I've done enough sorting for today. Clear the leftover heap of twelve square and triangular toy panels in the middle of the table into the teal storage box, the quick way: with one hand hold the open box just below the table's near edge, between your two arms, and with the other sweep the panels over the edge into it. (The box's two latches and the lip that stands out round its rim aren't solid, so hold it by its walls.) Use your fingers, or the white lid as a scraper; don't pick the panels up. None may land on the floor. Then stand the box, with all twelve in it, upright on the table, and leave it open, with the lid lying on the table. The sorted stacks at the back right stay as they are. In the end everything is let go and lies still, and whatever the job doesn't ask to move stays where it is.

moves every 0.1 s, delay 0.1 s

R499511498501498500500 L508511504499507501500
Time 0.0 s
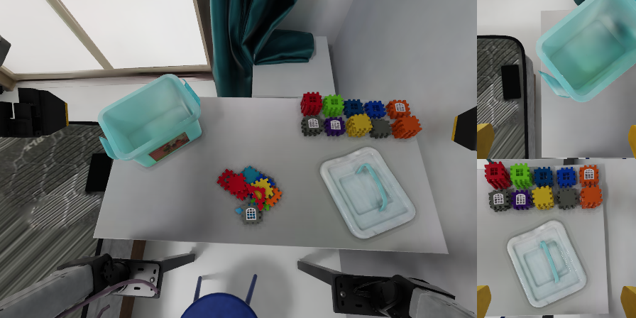C568 R587575296503589545600500493094 L410572305501588548600502494094

R499522497502495500500 L515523507498514501500
R498534494504491500490 L525537511497525502491
R496538491507488501490 L534544513497533503491
R492545489508485502487 L542550515497540503489
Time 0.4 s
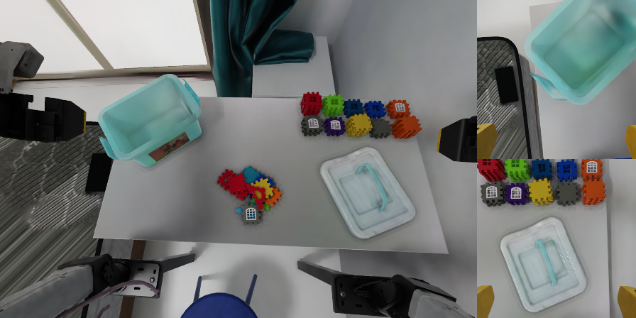C568 R588585295502589545600500496087 L414582308505590544598503482088

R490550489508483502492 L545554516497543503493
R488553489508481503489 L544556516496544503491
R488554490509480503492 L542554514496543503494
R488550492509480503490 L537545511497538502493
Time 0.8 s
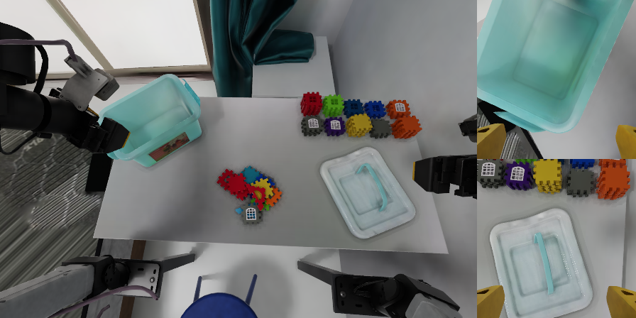C568 R588605291495586550600501509072 L426601314518592534583504444076

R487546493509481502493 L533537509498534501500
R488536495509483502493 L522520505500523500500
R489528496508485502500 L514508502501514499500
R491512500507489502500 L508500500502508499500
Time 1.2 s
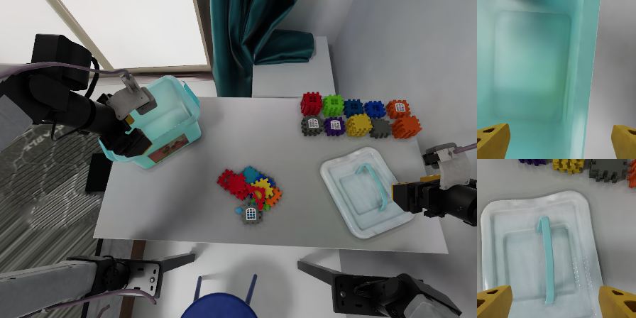C568 R586623288486584553597502523061 L434613316524594524564503423071

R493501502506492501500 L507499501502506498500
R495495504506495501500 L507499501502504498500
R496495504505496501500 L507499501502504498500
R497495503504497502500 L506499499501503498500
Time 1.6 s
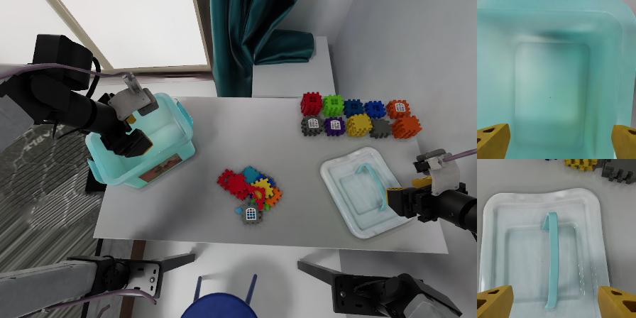C568 R585626287482582554596502529060 L434613316525594524561504421071

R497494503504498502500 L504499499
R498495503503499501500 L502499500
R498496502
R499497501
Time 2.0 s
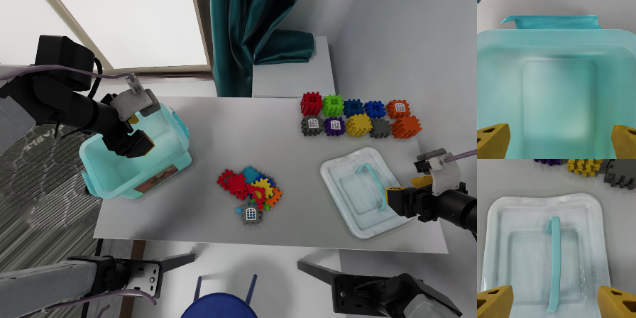C568 R584626288480581556595502531060 L436613316527593524559504419071

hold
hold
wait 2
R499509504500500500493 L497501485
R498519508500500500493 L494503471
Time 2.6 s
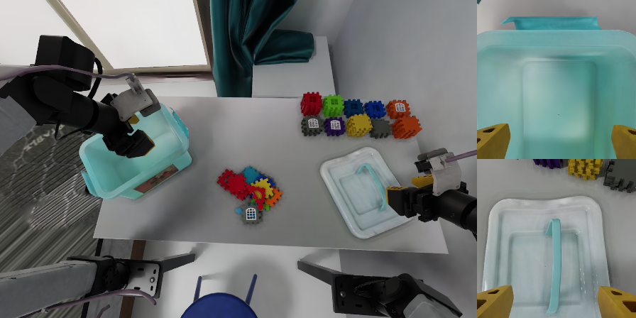C568 R584625288480580557595501531059 L436613316527593524559503419071

R495529508 L492503461
R494526502495501503500 L494499474
R495526502495502502493 L493503473
R497528505496502501493 L492507468
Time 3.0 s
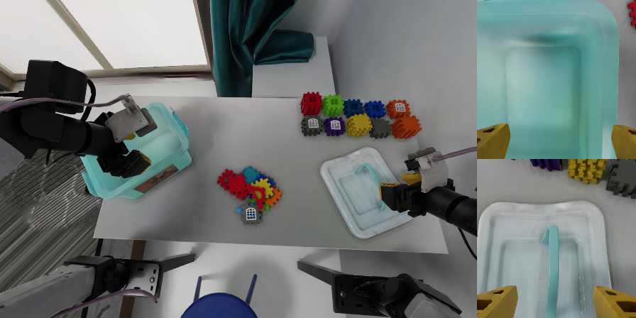C568 R583630292480578559594500533052 L435614305528593525558505419071

R496534505495502501500 L491509461
R497528500494503502500 L492504474
R498523499494503501487 L497513490499499500476
R499518500495503501487 L501521500498499500476
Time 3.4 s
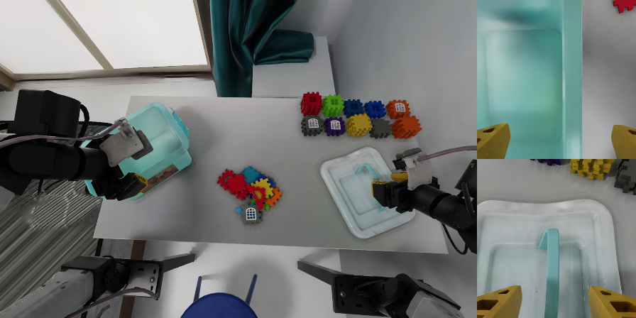C568 R582637295479578559594500533044 L434616295528593525557505418064

R498519500495503500494 L503526501497498500489
R498518498495503500500 L502523501497498501500
R499515497495503500500 L502516500497498501500
R501512496495503500500 L501513501497497501483
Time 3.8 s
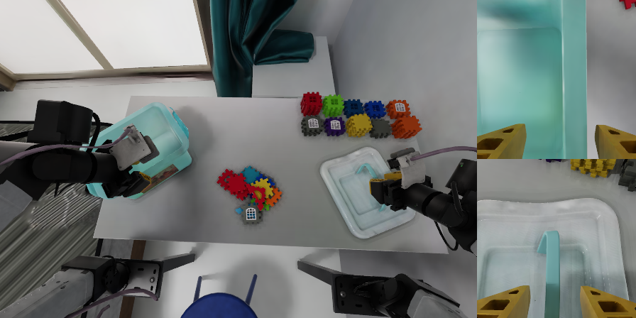C568 R582640296479578559595500533035 L435622296528592526557505418047

R501509496496502500500 L500513502497497501483
R501508497496502500500 L499514502497497501491
R501508497496502500500 L499514501497497501500
R501508497497502500500 L499512501497498501500
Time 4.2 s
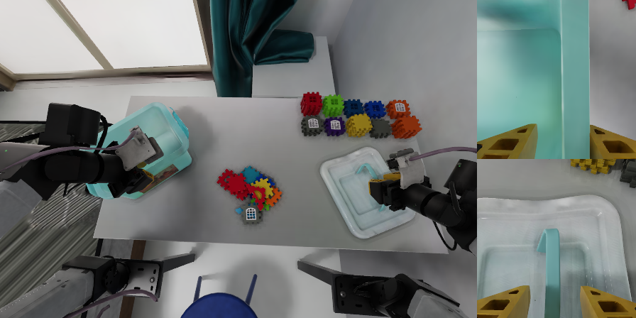C568 R582641296480578558595501532035 L436625296529592526557505418031

R500506497 L500512501497498502500
R500504498 L500511501498498502500
R500502499 L498509501498497502500
L496507500497497502500
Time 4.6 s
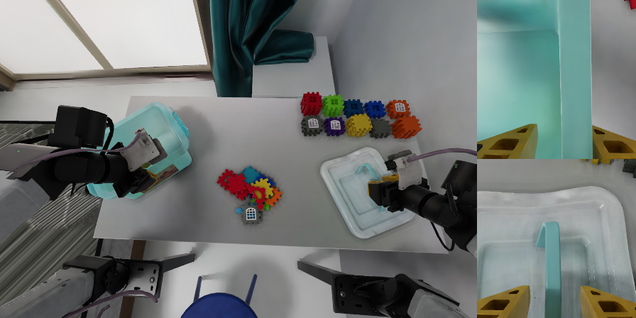C568 R582643295480580557595501531035 L437628297529592525557505418030

L496505500497497502500
L496505500498497502500
L496504500498497502500
L496504500498497502500
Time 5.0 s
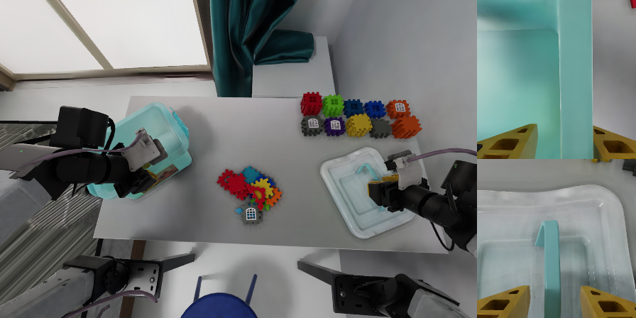C568 R582643295481580557595501530035 L437628297529592525557504418030

L497503500
L498502501
hold
hold
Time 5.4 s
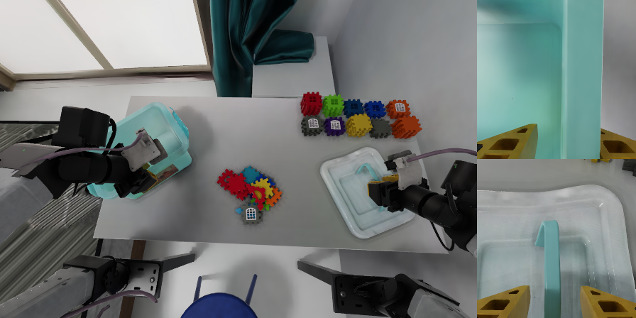C568 R582643295481580557595501530035 L436629297527593524559504419030

hold
R500500500500500500465 L500499500500501499470
R500500500500500500464 L501499500500501499470
R500500500500500500487 L501499500500501499490
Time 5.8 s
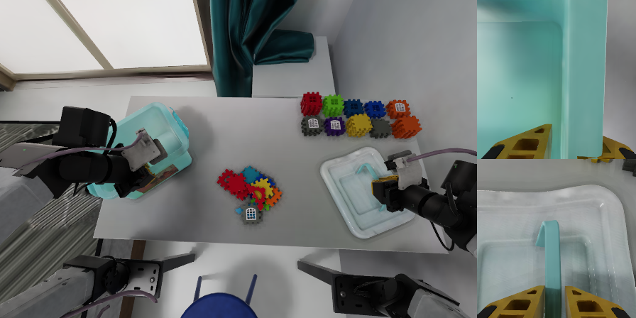C568 R582643295481580557595501530012 L436630297526593524559504419006

R500500500500500500489
R500500500500500500489
R500500500500500500489
R500484500 L504483497
R500467500 L508467494
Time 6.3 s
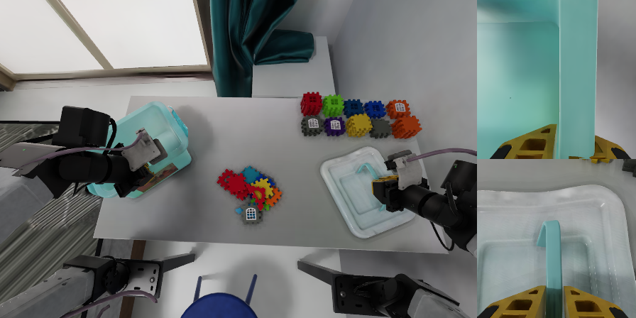C568 R582643295480580557595502530011 L436629297526593524559504419003

R502450503 L512451494
R505439511505500498490 L514442499506499499498
R507449516508500496490 L510452508510499499498
R506466515508500496490 L505469510510498499498
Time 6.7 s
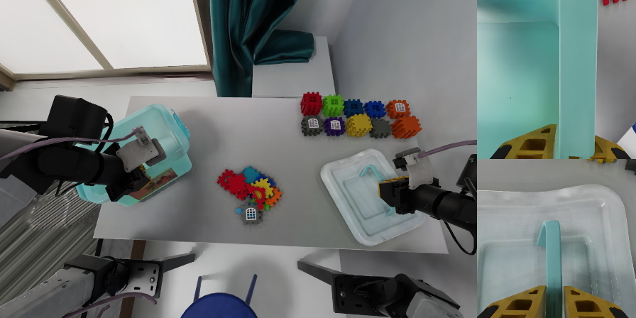C568 R581633292479583552595506530011 L439619292527595517558498418003

R503481509505500498490 L500484507506498500498
R503484507504500499490 L499488506505499501498
R503484507504500499490 L499488506505500501498
R503484508505500499490 L500488507506500501498
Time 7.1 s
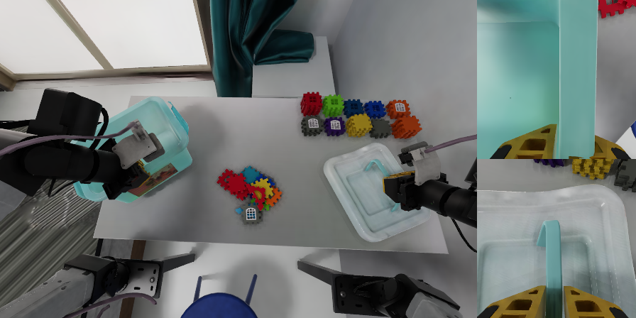C568 R581630293479582553595504530011 L439616292528594520559500419003

R503486507505500499490 L500489506505500501498
R502490504503500499490 L500492504504500500498
R501494503 L500495503
R500497501 L500498501
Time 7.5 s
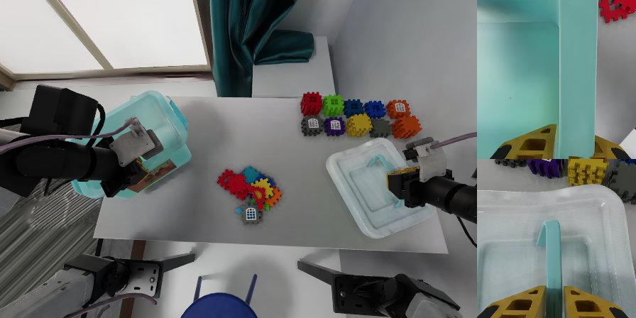C568 R582627295481580556595502530011 L439613294527594523559503419003

hold
hold
hold
hold
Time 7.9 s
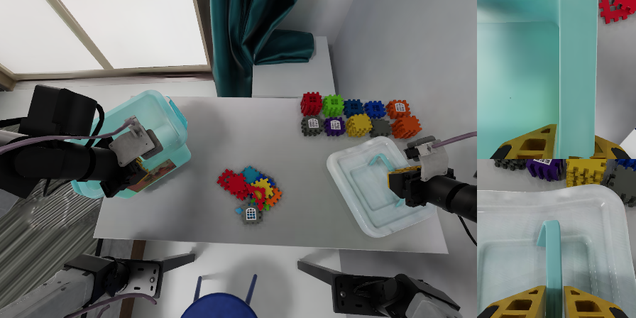C568 R582627295481580557595501530011 L439613294527593523559503419003

L506499499500502500498
L513499497500504500498
L530499493500510500498
L544500489500515500498
L556501486499519500498
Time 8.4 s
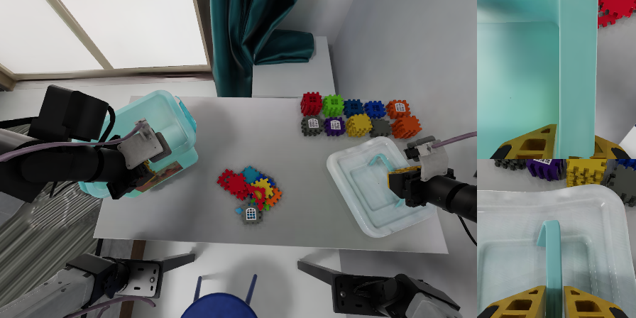C568 R582627295481580557595501530011 L446612292529593523551505414003

L561503484498520500498
L562505481497521501498
L561504479498520502498
L557504472498519502498
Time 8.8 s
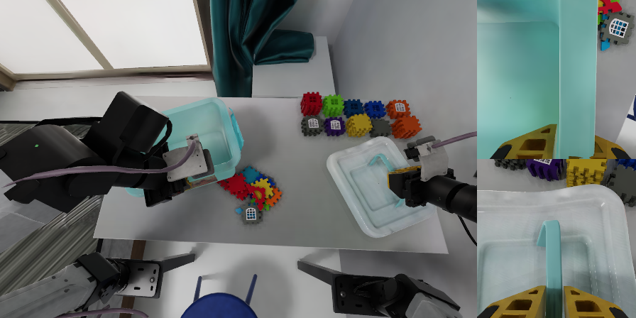C568 R582627295481580557595501530011 L467611286535593514526505404003

L554504466499518502498
L544505456499514502498
L538505450499511502498
L527505444498507503498
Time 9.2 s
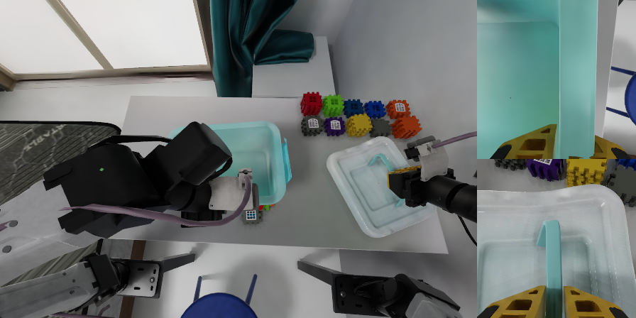C568 R582627295481580557595501531011 L486611272538593506503505400003

L520505442499503503498
L512506440
L505505439500496502498
L498506439500494502498
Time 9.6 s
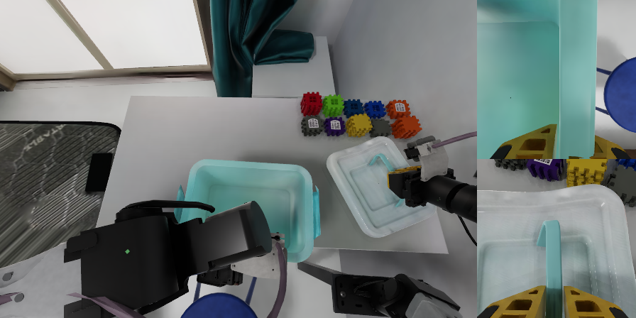C568 R582627295481580557595501530011 L494611250537593500491504401003

L494508441500492503498
R495500503500498500490 L493513442501491504498
R490500505500496500490 L494515443502491504498
R475500514500490500490 L495527450502490504498
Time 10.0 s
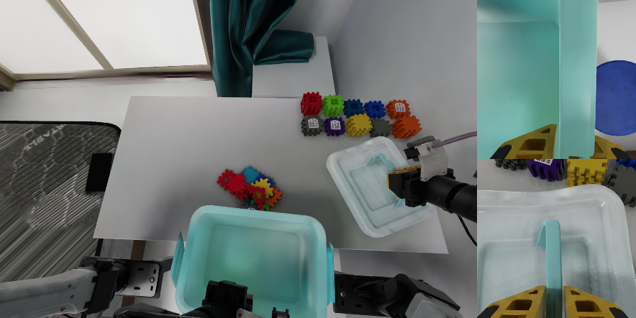C568 R581627295480580556595502531011 L495609225538592498488503401003

R464500521500485500490 L499538456503490504498
R454499529500481500490 L498554475504490503498
R450498532500480499490 L493572492505491506498
R447498534501479499490 L488581507506493507498
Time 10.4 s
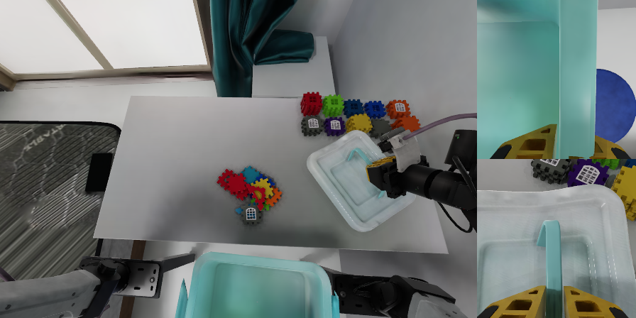C568 R568627301469580551587503549011 L498617207541591496492500400003

R447499535501479499490 L487582512507495508498
R446499535500479498490 L485580512507497507498
R445499535501478498490 L484580512507498507498
R444499534502477499490 L482580513507499508498
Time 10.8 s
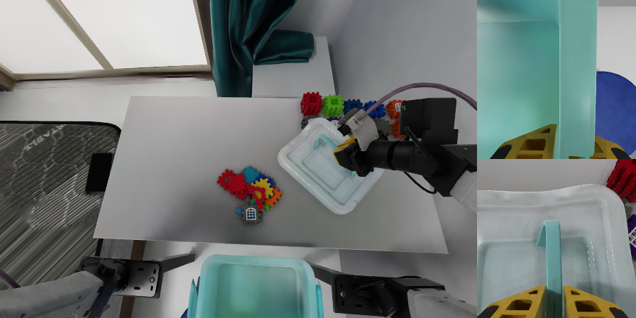C568 R549626312457580542573503569011 L499639207542591498496499400003

R443501532501475499490 L480580514507499508498
R442502531501474499490 L479574514507499508498
R441502531502473499490 L478567515507499508498
R440502531502473500490 L479557519507499508498
